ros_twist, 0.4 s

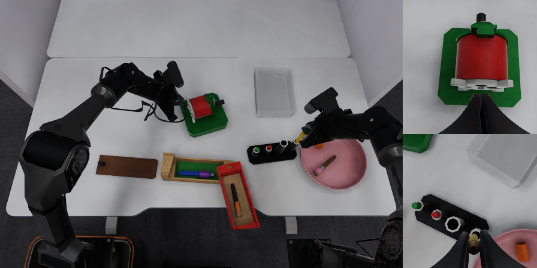R 325 -295 180, 38 29 -88, 57 -82 -3, 10. L 434 62 139, 19 -55 -82, -95 -33 0, 0. Camera -4 -4 876, 41 0 -91, 0 -100 0

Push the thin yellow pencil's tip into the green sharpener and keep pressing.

right_twist: {linear: {x: 0.000, y: 0.002, z: 0.028}, angular: {x: 0.00, y: 0.01, z: -0.01}}
right_gripper: {position: 0.000}
left_twist: {linear: {x: -0.001, y: 0.000, z: 0.000}, angular: {x: 0.00, y: 0.00, z: 0.00}}
left_gripper: {position: 0.000}
